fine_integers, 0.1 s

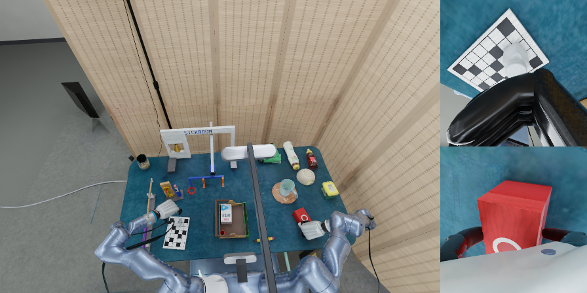R 270 -414 47, 28 -30 -91, -28 88 -37, 64, tips -9 84 129, -23 135 147, -25 79 89, -39 79 74, -58 82 68. L 353 328 110, -25 -23 -94, 68 -73 0, 53, tips 5 87 130, 23 132 146, 24 77 86, 39 75 74, 56 75 66. Camera -57 62 1249, 62 -1 -79, -5 -100 -3
26965,-41405,4709,-4945,28217,-5097,6400,-913,8389,12906,-2259,13544,14655,-2470,7902,8860,-3906,7932,7378,-5751,8223,6790,35275,32753,11027,27704,10862,-4811,5337,544,8738,12986,2345,13180,14613,2415,7734,8635,3950,7494,7429,5626,7536,6579

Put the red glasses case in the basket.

26965,-41141,6970,-4914,28240,-5050,4561,-914,8383,12911,-2259,13544,14655,-2470,7902,8860,-3906,7932,7378,-5751,8223,6790,35260,32763,11011,27710,10865,-4820,5136,546,8727,12996,2344,13195,14615,2415,7734,8635,3950,7494,7429,5626,7536,6579
